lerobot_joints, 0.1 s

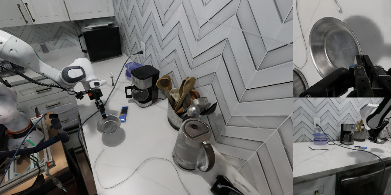R joints -7 -7 -17 -136 -54 133 15, 444 -316 110, -2 -62 -79, 2 79 -62, 3. Camera 332 -927 745, 42 63 -65, 83 -56 0
{"j1.pos": -7.4, "j2.pos": -6.8, "j3.pos": -16.6, "j4.pos": -135.9, "j5.pos": -54.1, "j6.pos": 133.1, "j7.pos": 14.9, "grip.pos": 4}

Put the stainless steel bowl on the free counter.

{"j1.pos": -6.9, "j2.pos": -7.1, "j3.pos": -15.8, "j4.pos": -136.4, "j5.pos": -54.0, "j6.pos": 132.5, "j7.pos": 16.0, "grip.pos": 0}
